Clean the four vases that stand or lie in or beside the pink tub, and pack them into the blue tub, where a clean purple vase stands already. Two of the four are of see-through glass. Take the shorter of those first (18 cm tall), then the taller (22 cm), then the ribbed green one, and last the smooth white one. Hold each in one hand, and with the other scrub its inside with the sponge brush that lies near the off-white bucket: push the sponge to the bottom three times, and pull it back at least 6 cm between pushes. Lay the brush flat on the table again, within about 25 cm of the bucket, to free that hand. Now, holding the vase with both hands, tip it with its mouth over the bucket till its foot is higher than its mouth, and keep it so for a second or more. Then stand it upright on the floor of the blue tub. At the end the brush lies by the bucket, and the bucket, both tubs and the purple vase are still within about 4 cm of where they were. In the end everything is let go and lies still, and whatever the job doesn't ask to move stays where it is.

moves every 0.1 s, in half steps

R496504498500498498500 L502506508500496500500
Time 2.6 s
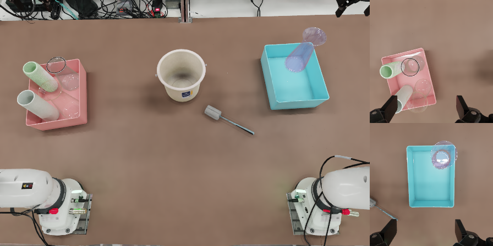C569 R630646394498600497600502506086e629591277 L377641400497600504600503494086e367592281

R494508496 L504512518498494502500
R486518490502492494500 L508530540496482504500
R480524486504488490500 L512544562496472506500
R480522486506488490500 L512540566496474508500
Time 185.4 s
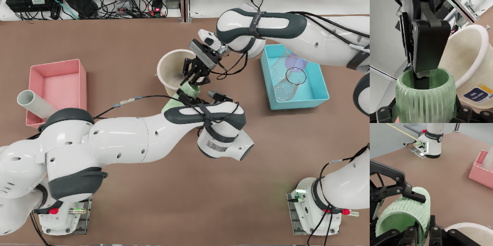C569 R494702364436563456435486575011e612609313 L494706361443530577562576517073e433629280

R500500498498502500487
R500500500498500500491
R502500498500500498491
R502498500500500498491
R502500500
R502500500
R502500500
R502500500
R500498502498500502491 L500498500
R500496504 L498496504498502504490
R496490512494502510491 L494490510496502510490
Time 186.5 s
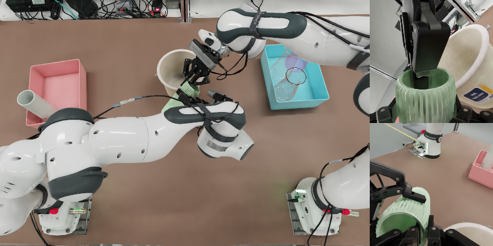C569 R494702364435563457436486575009e612609313 L494706361443530577562577516073e433629280

R492486518490502516491 L488486518492504518490
R488478528486502526491 L484478528488504526490
R486474536482502534491 L478474536486506534490
R482470544480500542491 L474468546484506540490
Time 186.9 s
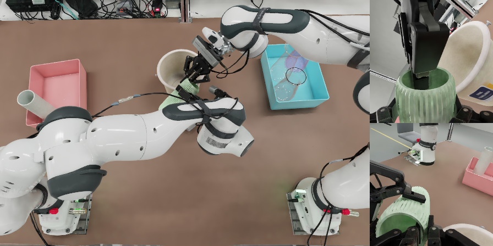C569 R494700366430556457439485578009e613610314 L493704363442530576556582511073e432628281

R478466552478500546491 L470464552484506544490
R476464556478500550491 L468462556482506548490
R476464558478500552491 L468462558482506550490
R476464558478500554491 L470462560482506550490
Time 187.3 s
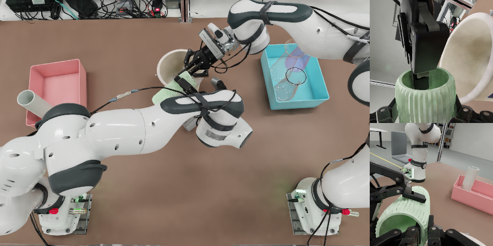C569 R491696373418535454446481582009e616617323 L489699370439526575537593498073e432628283

R478464558478500554491 L472462560484506550490
R480466558478500554491 L474462560484506550490
R482466558478500556491 L478462562484506550490
R486468560480500556491 L480464562486506552490
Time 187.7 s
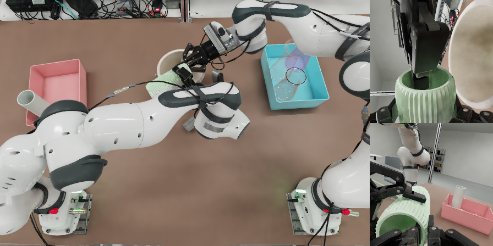C569 R489693379412515454452480585009e618626331 L486695375437522574519597487073e431628285

R490470558480500554491 L484466562486508550490
R494478546486500544491 L492476550492506538490
R498480542488500540491 L496478546494504536490
R500482540490500536491 L498480544496504532490
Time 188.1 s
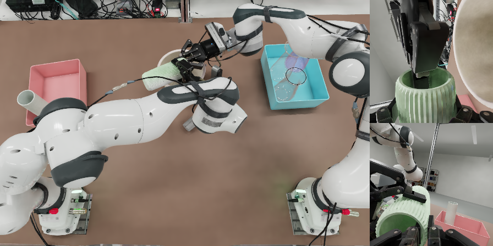C569 R486690385411494455457479588009e619638338 L483691381435517574501598478073e431629287

R502480540490502534491 L500478544496504530490
R504482534492502528491 L502482538500504526490
R504484530494502528491 L502484534500504524490
R506486530494502526491 L504486534500504522490
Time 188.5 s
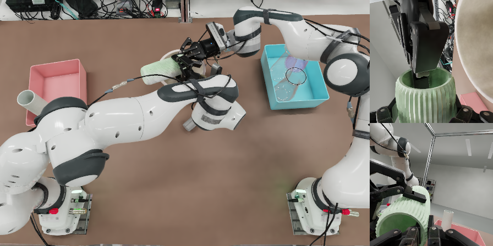C569 R486689389412483456460479589009e619645340 L482689385435514575491596474073e431629288

R506486530492502528491 L504486534500504524490
R506488528494502524491 L506488532500504520490
R506490528494502524491 L506490532502504520490
R506490528494502522491 L506490532502504518490
